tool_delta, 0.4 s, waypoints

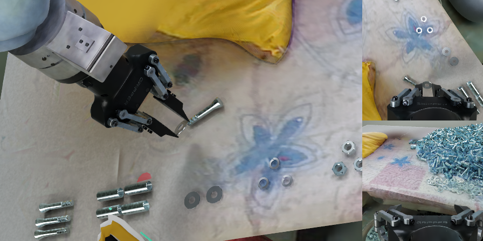R 106 600 183, -19 58 79, 98 3 21, 103. L -432 673 431, 0 100 0, -64 0 -77, 20. Camera 710, -47 74 48, 84 54 0

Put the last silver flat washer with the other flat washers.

L537526500500500465495
